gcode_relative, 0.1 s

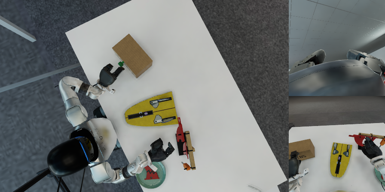R 311 -152 214, 50 52 69, 85 -44 -29, 40, tips -25 57 123, -25 111 123, -53 48 55. L 254 283 114, 81 14 -56, 57 0 82, 38, tips 26 57 122, 30 111 119, 58 47 55. Camera 298 64 1049, 2 4 -100, 92 -40 0

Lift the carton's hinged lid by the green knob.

T1 G91 G1 X0.0 Y0.0 Z0.0 A0.0 B0.0 C0.0 S38.2
T2 G91 G1 X-2.5 Y3.0 Z0.1 A-0.7 B-0.5 C1.2 S44.0
